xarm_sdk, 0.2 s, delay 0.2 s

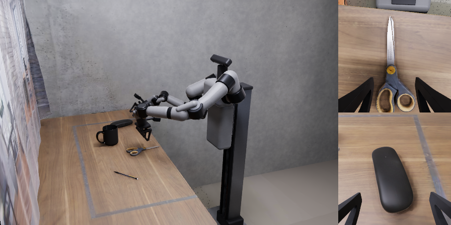R 441 -491 85, 89 -5 -46, -5 -100 1, 85. L 483 -64 83, -21 -1 -98, -4 100 0, 52. Base. Camera 990 1523 845, -36 -87 -34, -92 38 0
right.set_servo_cartesian([440.8, -490.6, 84.7, 179.1, -62.9, -2.2])
right.set_gripper_position(799)
left.set_servo_cartesian([482.6, -64.3, 83.4, 179.8, -12.2, -177.6])
left.set_gripper_position(491)
base.move(0.0, 0.0, 0.0)

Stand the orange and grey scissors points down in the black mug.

right.set_servo_cartesian([440.8, -490.6, 84.9, 178.8, -63.0, -1.9])
right.set_gripper_position(795)
left.set_servo_cartesian([482.5, -64.1, 83.1, 179.9, -12.2, -177.5])
left.set_gripper_position(490)
base.move(19.6, 2.4, 0.0)
